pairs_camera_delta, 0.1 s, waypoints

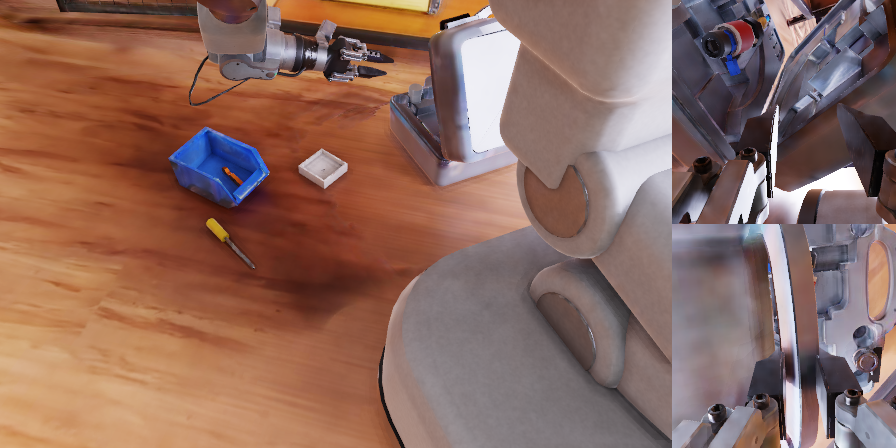R 345 -430 1099, -4 72 70, -37 -66 65, 16. L 96 -309 1087, 94 4 33, 32 -43 -85, 35. Camera 867, 0 -66 -75

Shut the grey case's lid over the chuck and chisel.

R: position x=+0 y=+0 z=+0 rotation rx=-0.3 ry=+0.3 rz=-0.2 grip=-6 | L: position x=+1 y=-1 z=+0 rotation rx=+0.0 ry=-0.1 rz=+0.0 grip=-1
